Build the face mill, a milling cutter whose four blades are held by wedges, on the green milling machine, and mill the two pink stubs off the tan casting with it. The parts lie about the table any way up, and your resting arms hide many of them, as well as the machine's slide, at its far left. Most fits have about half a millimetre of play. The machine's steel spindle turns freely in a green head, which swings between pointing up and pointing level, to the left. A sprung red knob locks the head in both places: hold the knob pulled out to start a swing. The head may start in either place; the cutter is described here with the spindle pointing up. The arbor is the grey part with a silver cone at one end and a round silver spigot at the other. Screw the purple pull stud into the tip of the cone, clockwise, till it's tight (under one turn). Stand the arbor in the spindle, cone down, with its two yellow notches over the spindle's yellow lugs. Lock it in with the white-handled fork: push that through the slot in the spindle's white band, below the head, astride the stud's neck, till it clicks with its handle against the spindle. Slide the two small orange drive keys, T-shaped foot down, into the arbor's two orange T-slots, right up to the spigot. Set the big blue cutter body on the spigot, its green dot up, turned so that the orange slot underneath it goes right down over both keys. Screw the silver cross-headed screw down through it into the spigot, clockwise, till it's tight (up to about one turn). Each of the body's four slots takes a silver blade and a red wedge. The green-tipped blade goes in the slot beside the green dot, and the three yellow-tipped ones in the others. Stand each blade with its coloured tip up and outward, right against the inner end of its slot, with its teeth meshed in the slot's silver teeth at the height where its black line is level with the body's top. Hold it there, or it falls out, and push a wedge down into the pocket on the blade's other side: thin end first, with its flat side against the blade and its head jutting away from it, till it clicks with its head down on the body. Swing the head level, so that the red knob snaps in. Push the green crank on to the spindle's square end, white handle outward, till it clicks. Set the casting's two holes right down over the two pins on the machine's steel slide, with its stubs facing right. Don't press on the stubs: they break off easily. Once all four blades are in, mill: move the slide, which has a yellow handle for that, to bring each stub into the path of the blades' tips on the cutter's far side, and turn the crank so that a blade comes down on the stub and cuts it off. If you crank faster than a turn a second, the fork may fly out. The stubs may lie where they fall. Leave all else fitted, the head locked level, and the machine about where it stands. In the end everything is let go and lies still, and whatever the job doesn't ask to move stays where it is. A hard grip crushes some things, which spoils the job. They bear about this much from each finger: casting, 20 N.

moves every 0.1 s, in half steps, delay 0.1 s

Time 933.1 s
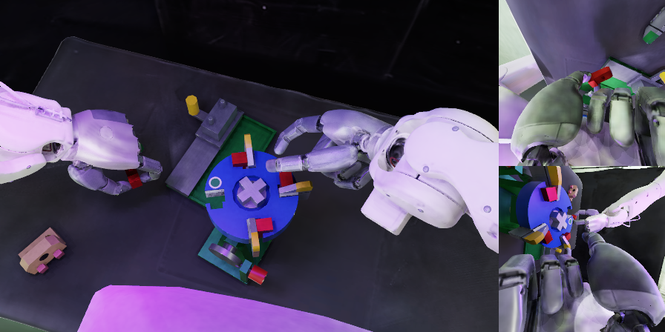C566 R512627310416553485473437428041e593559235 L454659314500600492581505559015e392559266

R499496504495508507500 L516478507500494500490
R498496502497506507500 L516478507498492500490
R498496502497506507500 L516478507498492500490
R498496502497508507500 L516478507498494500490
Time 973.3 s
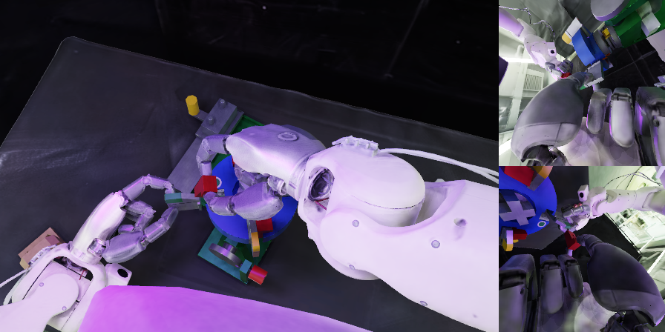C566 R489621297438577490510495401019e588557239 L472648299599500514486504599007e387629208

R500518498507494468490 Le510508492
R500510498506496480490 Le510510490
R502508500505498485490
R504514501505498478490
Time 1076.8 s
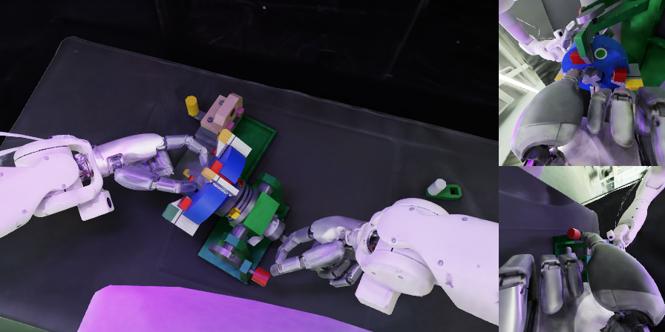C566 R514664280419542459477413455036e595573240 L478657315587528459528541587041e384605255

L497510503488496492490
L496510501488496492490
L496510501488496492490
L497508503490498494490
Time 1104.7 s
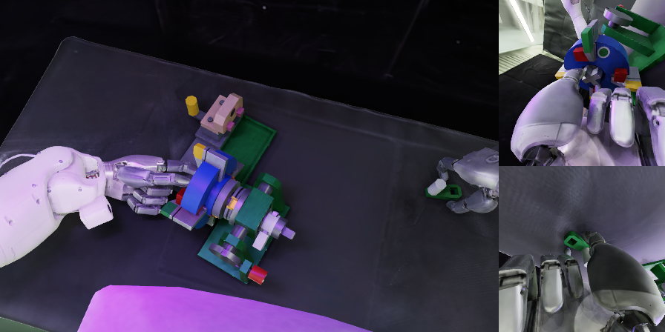C566 R601691321499600499500499400045e595590241 L474670317590481461534587536040e394623253

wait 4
R500502500
R500504500
hold
R500504500
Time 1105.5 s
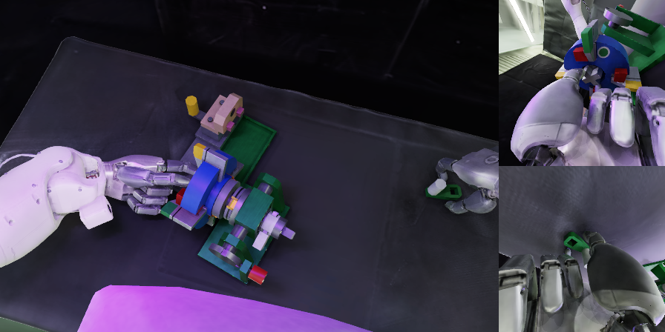C566 R601691321499600499500499400045e594591241 L474670317590481461534587536039e394623253

hold
hold
hold
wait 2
R500502500500500500460
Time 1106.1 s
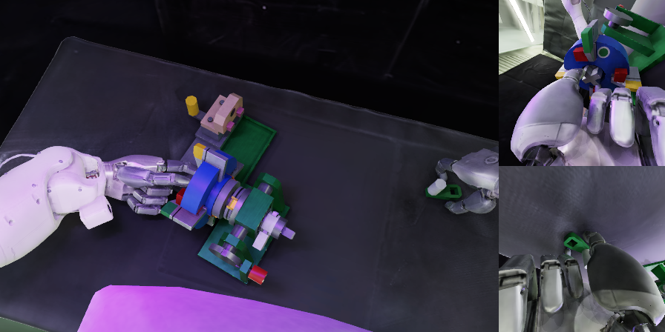C566 R601692321499600499500499400045e594591241 L474670317590481461534587536039e394623253

R500504500500500500460
R500502500500500500479
R500502498498500500480
R500502498498500500480
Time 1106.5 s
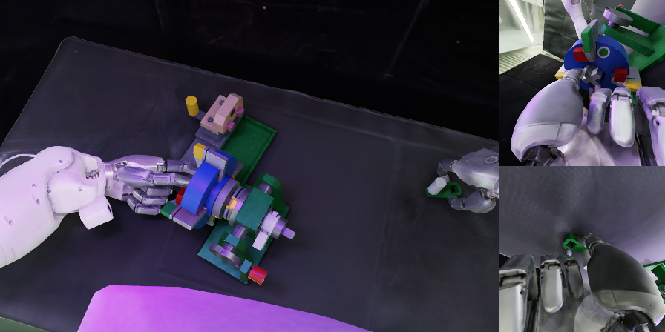C566 R601692321498600499500499400023e594591241 L474670317590481461534587536039e394623253

hold
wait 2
R490464494497506505490
R481426490494510512490
R485442495495514513490
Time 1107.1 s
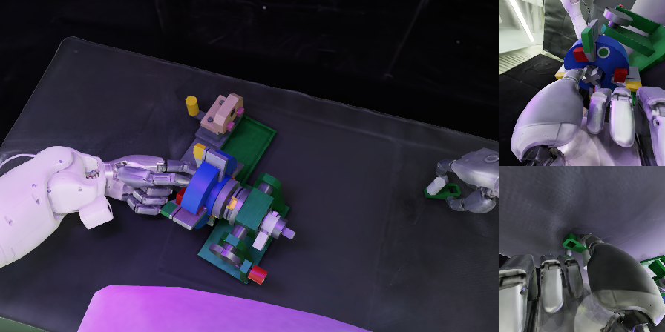C566 R598687320495600497497497400023e596588240 L474670317590481461534587536039e394623253

R482480492495514513490
R479490490495514515490
R484490491495512513490
R482492492494512512490
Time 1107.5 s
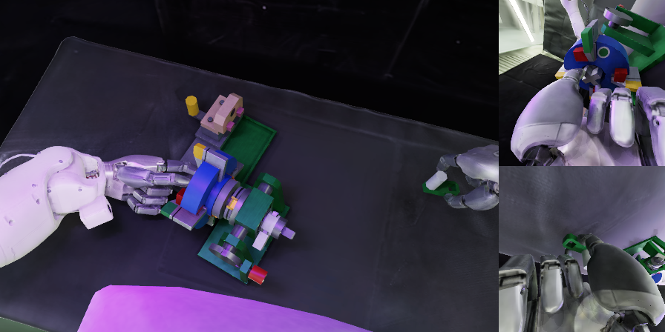C566 R594681318484598494488492401023e599583237 L474670317590481461534587536039e394623253

R477494491495514513490
R477494491493514516490
R484496493494512512490
R484496493494512512490
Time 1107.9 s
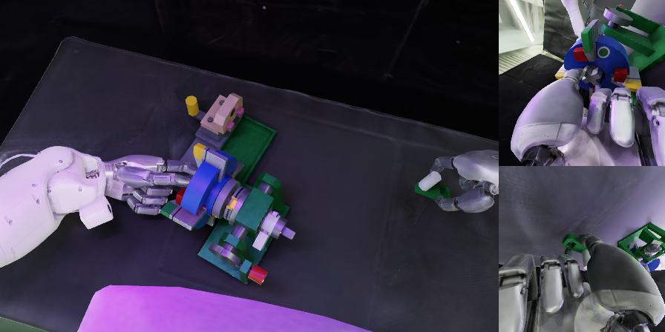C566 R589680316473596492479486403023e600582235 L474670317590481461534587536039e394623253

R479494490495514515490
R477494489495514515490
R484496491494510512490
R484496493494510512490
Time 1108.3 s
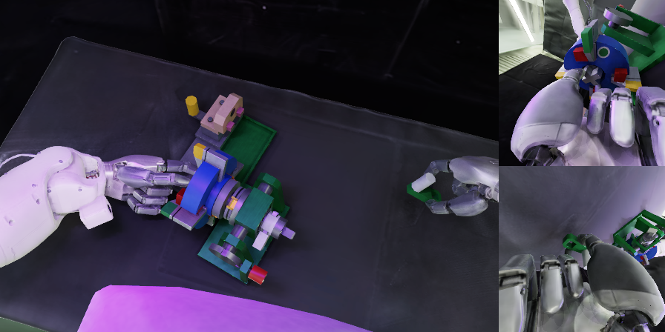C566 R585679314462592491472479406023e602582233 L474670317590481461534587536039e394623253

R479494490495514513490
R477494489493516516490
R482496494494512512490
R484498493494510512490
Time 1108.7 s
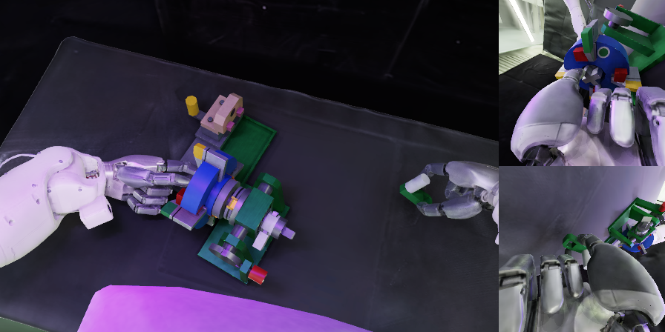C566 R580678312452587491466472410023e603582231 L474670317590481461534587536039e394623253

R479496490493512516490
R477494489493514516490
R482496492496512511490
R484496491496512511490
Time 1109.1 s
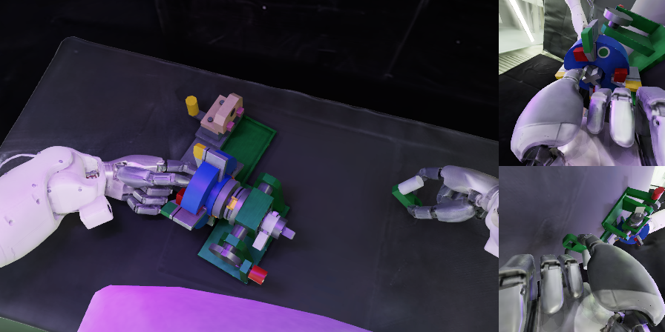C566 R575677310442581492461465415023e604583229 L474670317590481461534587536039e394623253

R479494490493514514490
R477496491493514516490
R482498492496510511490
R484496491494512512490
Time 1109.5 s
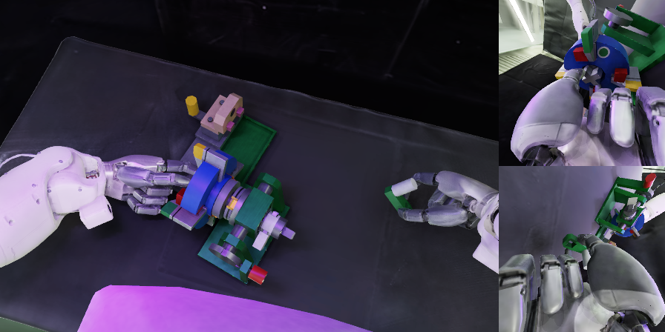C566 R571676309434575495458458420023e606584227 L474670317590481461534587536039e394623253

R480494492493514516490
R477496491493514516490e510514481
R484498491494510512490e509512484
R483498489494510512490
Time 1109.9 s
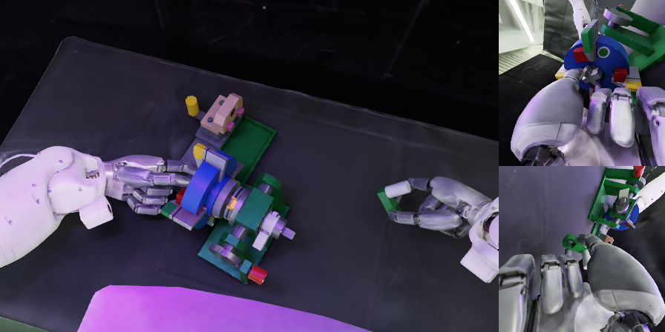C566 R566675306426567498455449427023e607585223 L474670317590481461534587536039e394623253

R477494491495514513490
R477496491495516515490
R484496491494512512490
R484496491494510512490
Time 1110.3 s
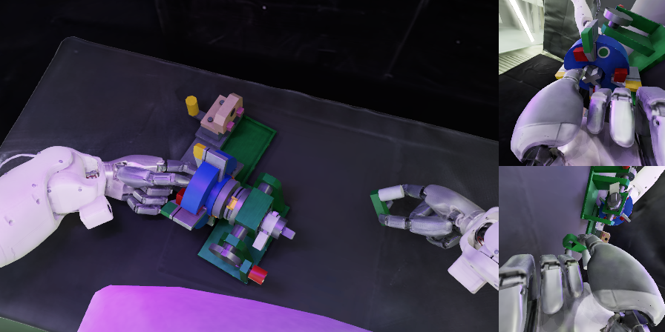C566 R561674304420559503454441433023e608587221 L474670317590481461534587536039e394623253

R480494492495514515490
R477496491493514516490
R484498493494510512490
R482498492494512512490
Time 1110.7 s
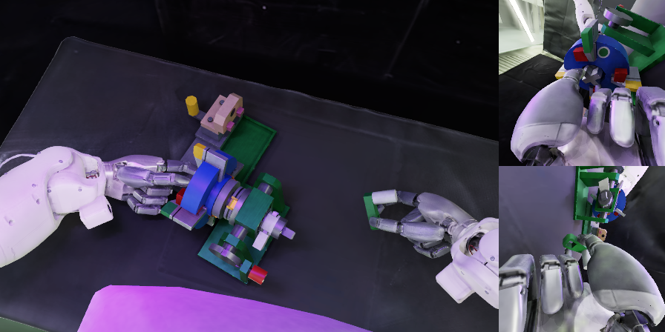C566 R557673302414551508455434440023e609588219 L474670317590481461534587536039e394623253

R477496491495514513490
R477496489495514515490
R484496491494512512490
R484496493494512512490
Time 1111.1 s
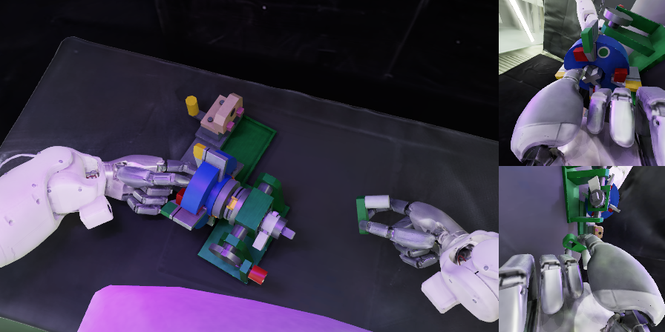C566 R552672300411542515457427447023e610589217 L474670317590481461534587536039e394623253

R480496492495514513490
R477496489493514516490
R482496492495510513490
R484496493496510511490
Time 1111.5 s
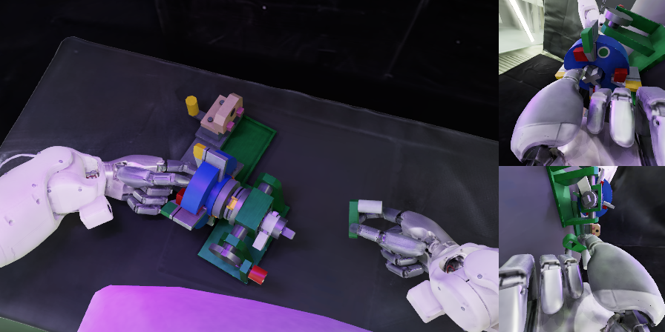C566 R547671298408534522460420455023e610591215 L474670317590481461534587536039e394623253

R480496492495514513490
R477496491493514516490
R482496492494510512490
R482496492496512511490
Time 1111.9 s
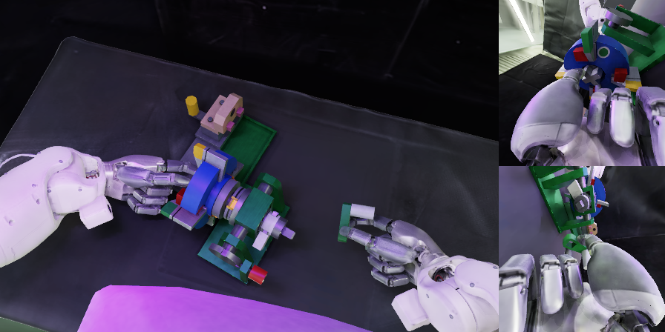C566 R543670296408525529465415462023e611592214 L474670317590481461534587536039e394623253

R479496490495514515490
R477496491493514516490
R482496494494512512490
R484498493496510511490
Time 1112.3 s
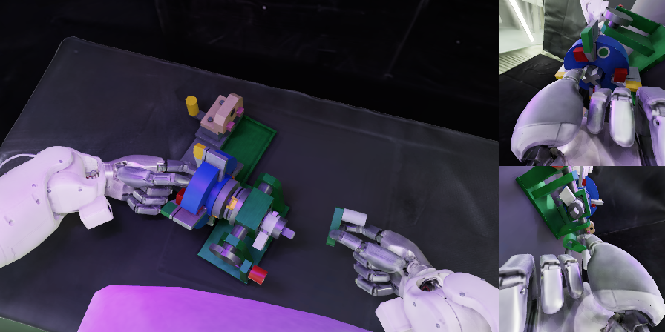C566 R538669294409517537470410469023e611594213 L474670317590481461534587536039e394623253

R482498494496510511490
R482498494494510512490
R482496494496510511490
R485496495496510509490
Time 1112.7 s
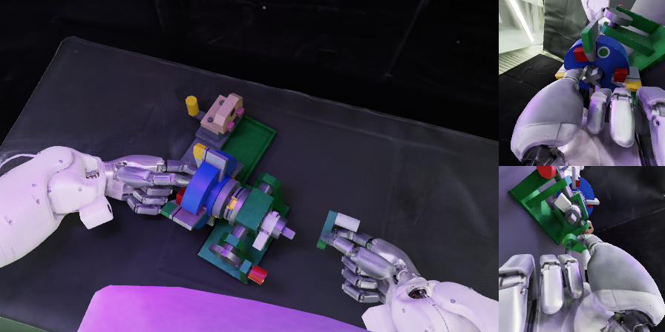C566 R535669293410511542476407474023e611596213 L474670317590481461534587536039e394623253

R487498499497506507490
R488500501499504504490
R488500501
R488498503498502502490
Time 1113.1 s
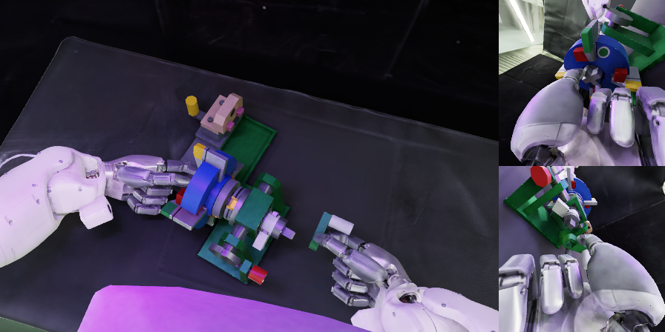C566 R531668292412508547479405477023e610598213 L474670317590481461534587536039e394623253

R490498502499504504490
R492500502e499512496
R492500502498502502490
R494502501
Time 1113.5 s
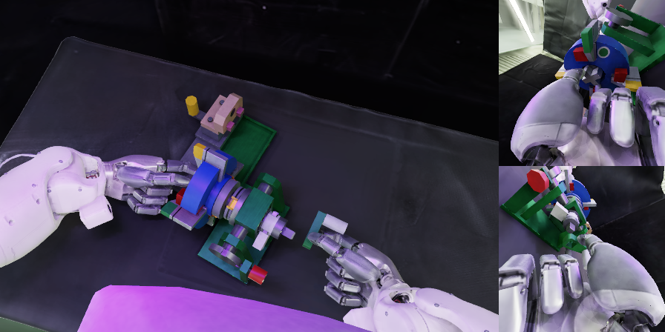C566 R529668292413506549481404478023e610599214 L474670317590481461534587536039e394623253

R494500501498502502490
R494500501
R494500501500502502490
R494498501
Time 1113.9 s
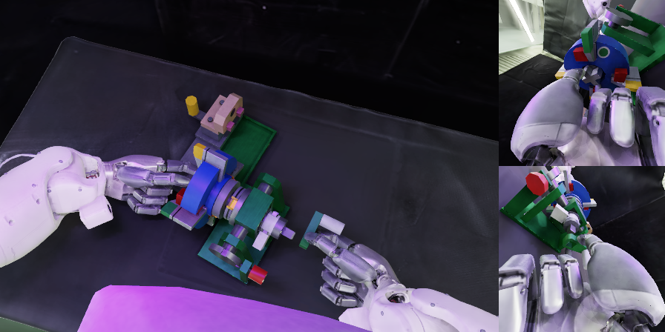C566 R527668293413505550482404479023e609600214 L474670317590481461534587536039e394623253

R494500501498502502490
R495500503
R494500501500504502490
R494500501
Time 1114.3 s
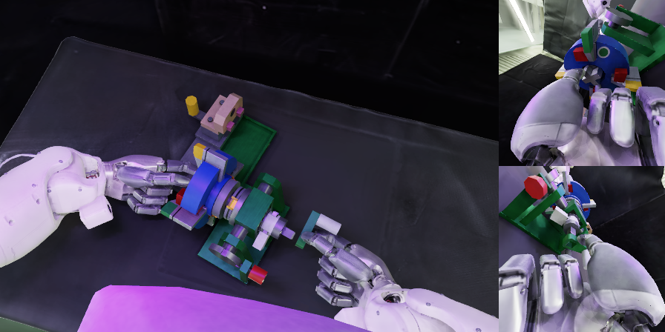C566 R526668293414504551484403480023e609601215 L474670317590481461534587536039e394623253

R494500501498502502490
R497498503
hold
hold
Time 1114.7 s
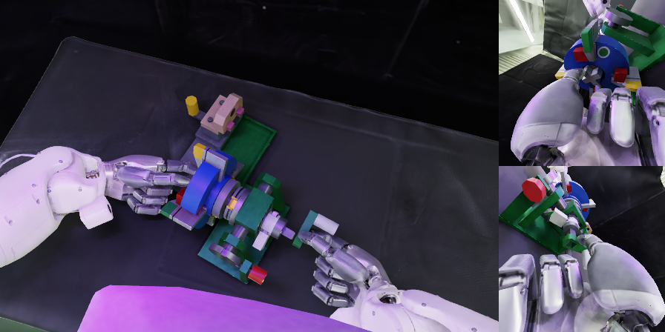C566 R525668293415503552485403481023e609601216 L474670317590481461534587536039e394623253

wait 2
R498500500497500497490
R494500501496498493490
R496500501
R498500498
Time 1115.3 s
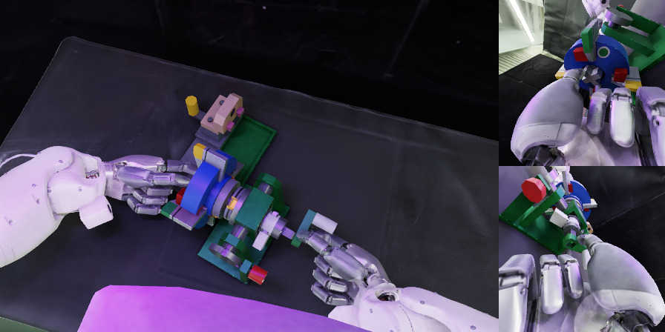C566 R524668293415506552482403482023e608601216 L474670317590481461534587536039e394623253

hold
hold
hold
hold
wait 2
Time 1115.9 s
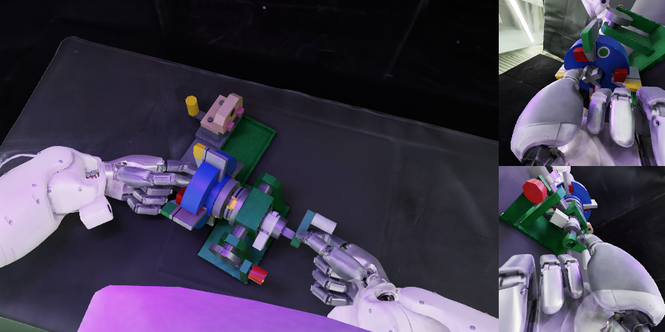C566 R524667293414507551482403482023e608601216 L474670317590481461534587536039e394623253

hold
hold
hold
R500498500
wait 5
R498498502
R495498503
R493500504
R495500503
R495500503
R495500503
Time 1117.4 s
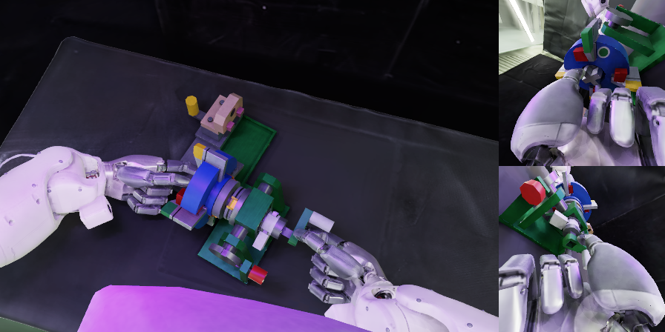C566 R523667294414507551482403482023e608601217 L474670317590481461534587536039e394623253

R495500503
R494502501
R494502501
R495500503
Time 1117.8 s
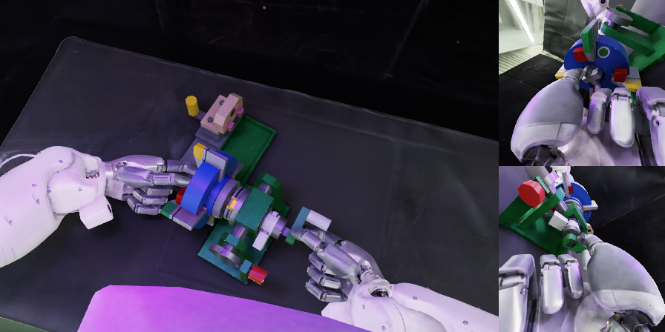C566 R522667294414507551482403482023e607601218 L474670317590481461534587536039e394623253

R495500503
R494502501
R494502501
R495502503
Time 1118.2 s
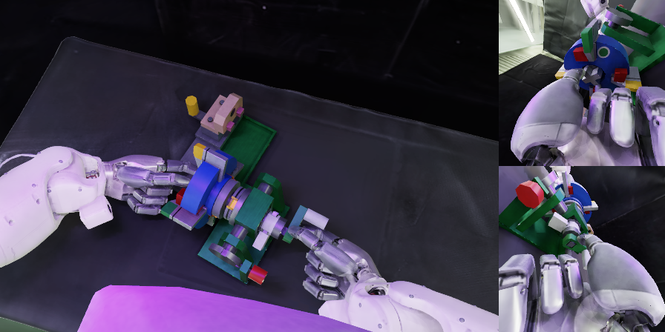C566 R521667295414507551482403482023e607602219 L474670317590481461534587536039e394623253

R493502504
R494502501
R496502501
R495502503
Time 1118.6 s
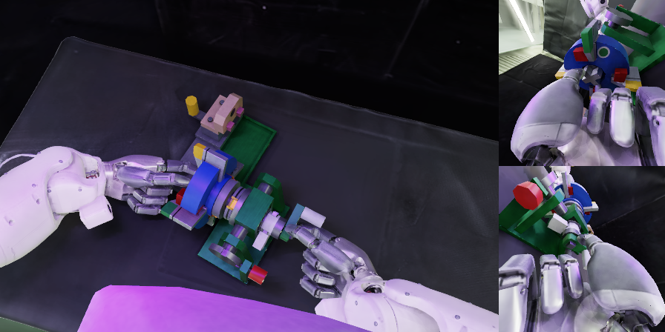C566 R520667296414506551482403482023e606602220 L474670317590481461534587536039e394623253

R493502504
R500500500
R500500500
hold
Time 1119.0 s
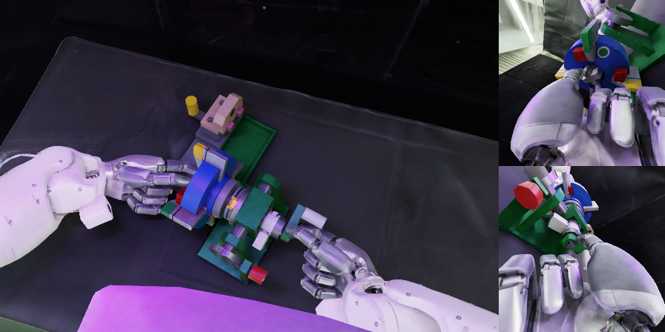C566 R520667295415507551481403482023e607602220 L474670317590481461534587536039e394623253

hold
hold
R496500501
R494500501
R492500502
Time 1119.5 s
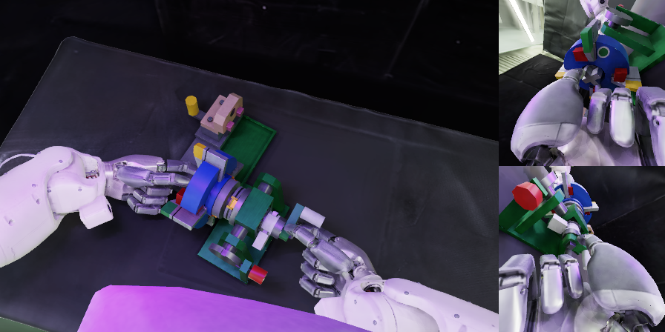C566 R519667296414507551482403482023e606602221 L474670317590481461534587536039e394623253

R494500501
R500500500
hold
R505496495
